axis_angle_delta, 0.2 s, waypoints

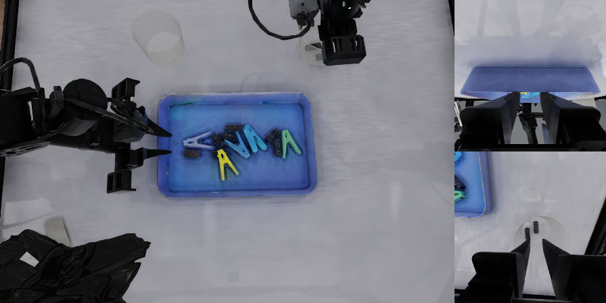R 217 -159 68, 1 1 -100, 100 5 1, 20. L 32 129 41, -2 -78 -63, 100 -2 0, 25. Camera -128 27 707, 21 -1 -98, -3 -100 0

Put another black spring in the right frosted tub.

right position: -4.3 2.8 5.0; rotation: -0.72 -0.49 0.49 0.2; gripper: 1.9
left position: 0.0 0.0 0.0; rotation: 0.70 -0.65 0.29 0.4; gripper: 2.4
